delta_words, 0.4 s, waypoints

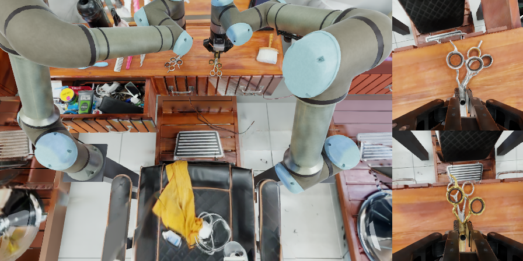R 88 891 671, 0 100 0, -100 0 6, 14. L -87 896 701, 0 100 -1, -98 0 20, 13. Camera 950, -1 95 32, 100 1 0

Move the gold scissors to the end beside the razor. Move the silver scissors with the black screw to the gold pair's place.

R right 28 near 6 ccw 3 close 14 L right 49 down 29 away 2 ccw 5 close 13
